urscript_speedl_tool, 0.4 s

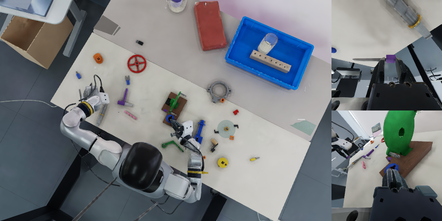R 29 1432 203, -55 31 78, 81 45 38, 0. L -365 1412 268, -38 91 -15, 23 -7 -97, 22. Camera 1468, 0 98 17, 100 0 0

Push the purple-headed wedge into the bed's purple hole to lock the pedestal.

speedl(in_tool([0.000, -0.001, -0.001, 0.00, 0.00, 0.00]), a=5) # right
rq_move(255) # right
speedl(in_tool([0.090, 0.021, -0.070, -0.04, 0.40, 0.23]), a=5) # left
rq_move(255) # left
